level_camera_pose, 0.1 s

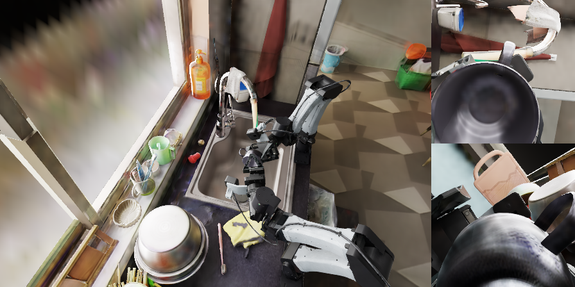R 145 734 590, -60 -19 -78, -70 61 38, 75. L 133 719 551, -1 -5 100, -17 -98 -5, 98. Camera 982, 0 74 68, 100 0 0
R536684398440481422430561538075 L533680388499495600483402495098

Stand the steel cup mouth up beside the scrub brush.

R535683399439480424431561539034 L533680388499496600481402496098
